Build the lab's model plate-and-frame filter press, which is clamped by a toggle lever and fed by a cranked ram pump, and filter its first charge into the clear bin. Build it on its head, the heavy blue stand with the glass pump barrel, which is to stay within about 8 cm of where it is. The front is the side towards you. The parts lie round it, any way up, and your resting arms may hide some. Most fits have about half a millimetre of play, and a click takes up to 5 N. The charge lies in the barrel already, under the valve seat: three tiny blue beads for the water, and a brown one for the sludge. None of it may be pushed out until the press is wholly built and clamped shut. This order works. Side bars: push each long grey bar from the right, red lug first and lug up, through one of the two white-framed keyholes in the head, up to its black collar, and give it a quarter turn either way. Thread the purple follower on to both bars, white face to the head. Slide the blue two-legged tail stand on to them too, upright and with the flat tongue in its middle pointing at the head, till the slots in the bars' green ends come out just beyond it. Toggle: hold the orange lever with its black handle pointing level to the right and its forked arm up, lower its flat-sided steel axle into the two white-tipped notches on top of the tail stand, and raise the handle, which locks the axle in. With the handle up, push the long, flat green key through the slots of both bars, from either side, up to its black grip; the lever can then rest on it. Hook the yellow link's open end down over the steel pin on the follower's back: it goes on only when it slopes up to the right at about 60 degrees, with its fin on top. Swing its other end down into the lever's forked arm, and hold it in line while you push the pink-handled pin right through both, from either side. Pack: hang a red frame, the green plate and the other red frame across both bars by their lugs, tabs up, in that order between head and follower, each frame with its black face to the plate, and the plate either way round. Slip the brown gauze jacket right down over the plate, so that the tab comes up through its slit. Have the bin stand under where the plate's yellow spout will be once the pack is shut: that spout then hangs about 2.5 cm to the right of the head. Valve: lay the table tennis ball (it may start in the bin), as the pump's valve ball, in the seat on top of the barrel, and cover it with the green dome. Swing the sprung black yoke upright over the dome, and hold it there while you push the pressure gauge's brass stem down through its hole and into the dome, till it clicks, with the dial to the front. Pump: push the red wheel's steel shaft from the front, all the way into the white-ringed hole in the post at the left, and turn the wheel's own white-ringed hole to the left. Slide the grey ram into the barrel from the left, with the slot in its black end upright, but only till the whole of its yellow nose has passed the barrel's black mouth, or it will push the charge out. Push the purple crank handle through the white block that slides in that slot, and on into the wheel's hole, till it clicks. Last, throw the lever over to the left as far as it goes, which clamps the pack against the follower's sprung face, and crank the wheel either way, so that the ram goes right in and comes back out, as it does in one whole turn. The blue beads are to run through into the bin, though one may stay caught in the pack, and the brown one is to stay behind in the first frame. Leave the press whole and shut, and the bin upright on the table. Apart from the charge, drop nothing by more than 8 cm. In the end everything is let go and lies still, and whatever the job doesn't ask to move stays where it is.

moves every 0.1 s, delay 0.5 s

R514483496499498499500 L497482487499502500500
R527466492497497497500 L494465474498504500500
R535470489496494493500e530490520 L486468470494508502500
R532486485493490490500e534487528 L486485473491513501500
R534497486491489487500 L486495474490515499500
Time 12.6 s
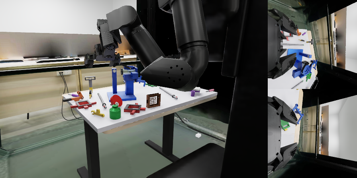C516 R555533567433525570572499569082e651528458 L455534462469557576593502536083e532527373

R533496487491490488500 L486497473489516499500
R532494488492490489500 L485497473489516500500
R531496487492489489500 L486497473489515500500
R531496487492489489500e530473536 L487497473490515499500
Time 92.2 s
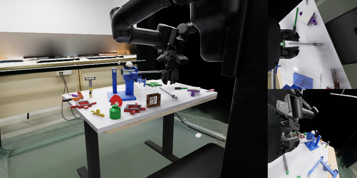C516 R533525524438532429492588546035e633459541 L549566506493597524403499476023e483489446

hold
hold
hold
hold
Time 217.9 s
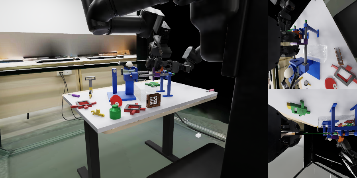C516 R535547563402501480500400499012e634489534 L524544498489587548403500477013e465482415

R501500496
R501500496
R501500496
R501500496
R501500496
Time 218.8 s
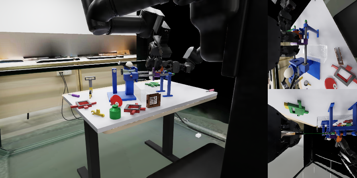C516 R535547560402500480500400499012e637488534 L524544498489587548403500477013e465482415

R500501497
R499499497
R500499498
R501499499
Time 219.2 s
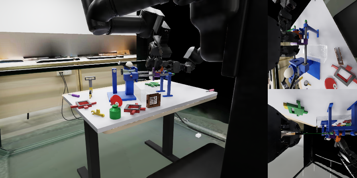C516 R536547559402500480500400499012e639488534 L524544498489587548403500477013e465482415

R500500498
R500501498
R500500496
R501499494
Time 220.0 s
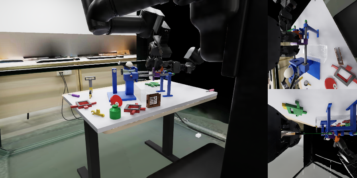C516 R536547558402500480500400499012e640488534 L524544498489587548403500477013e465482415

R500500497
R499500497
R499500497
R500500497
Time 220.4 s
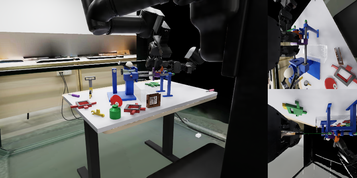C516 R536547557402500481500400499012e642488533 L524544498489587548403500477013e465482415

R500500497
R500500497
R500500498
R499500498
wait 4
R501500495
R502500492
R502500491
R502499494
R502499495
R502499495
R501499498
hold
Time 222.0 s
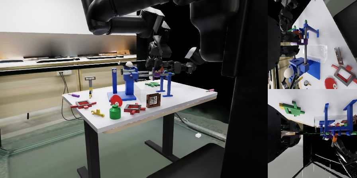C516 R536548554402500480500400500012e643488533 L524544498489587548403500477013e465482415

R500499502
R500499502
R500499503
R500499503
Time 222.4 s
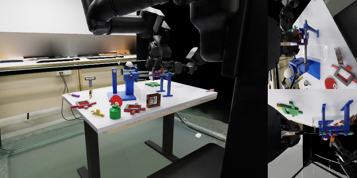C516 R537548552402500480500400500012e646487533 L524544498489587548403500477013e465482415

R501499503
R501499503
R500499503
R500499503
R500499503
R501499503
R501499503
R503499493
R505499482
R505500476
R504500478
R504499483
R502499490
R502499492
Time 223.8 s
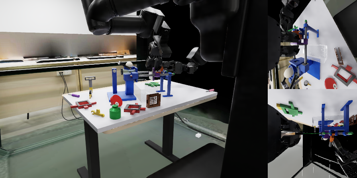C516 R538547550402500480500400499012e648487532 L524544498489587548403500477013e465482415

R502500493
R502500491
R502500491
R502499491
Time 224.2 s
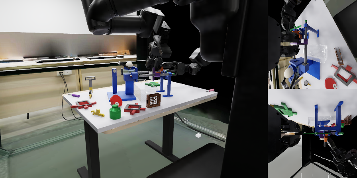C516 R540548542402500480500400499012e653486531 L524544498489587548403500477013e465482415

R502499492
R502499494
R501500496
hold
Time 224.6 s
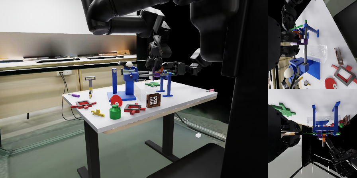C516 R540548540402500480500400499012e655485530 L524544498489587548403500477013e465482415

hold
hold
hold
R501500498
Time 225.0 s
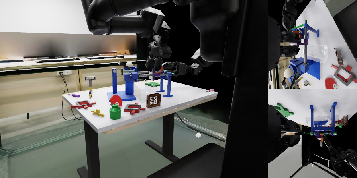C516 R541548538402500480500400499012e656485530 L524544498489587548403500477013e465482415

R501501497499499500490
R501501497
R501500498
R501500499
R501500498
R501500496
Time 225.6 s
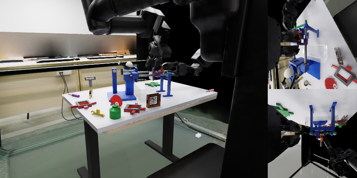C516 R541548537402500480500400499012e657485530 L524544498489587548403500477013e465482415

R501500495
R501500495
R501500496
R501501496
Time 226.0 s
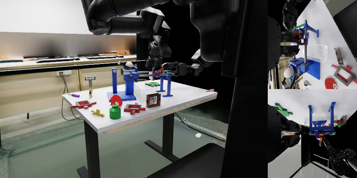C516 R541548536402500480500400500012e657485529 L524544498489587548403500477013e465482415

R501501496498499499490
R500500496500498500490
R500499498503498501490
R501499499502501500490
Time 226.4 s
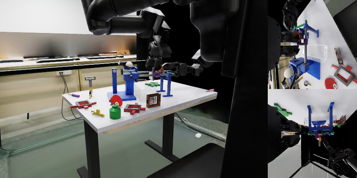C516 R541548535402500480500400500012e657485529 L524544498489587548403500477013e465482415

R501500501500503499490
R500501499498500500490
R499501498498497500490
R500500500501499500490
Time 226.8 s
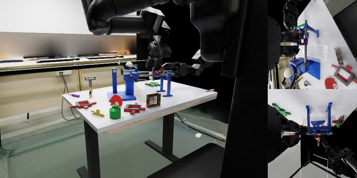C516 R542548533402500478500400500012e658485529 L524544498489587548403500477013e465482415

R501499500504501500490
R502499497502501500490
R502500494499500500490
R501501493
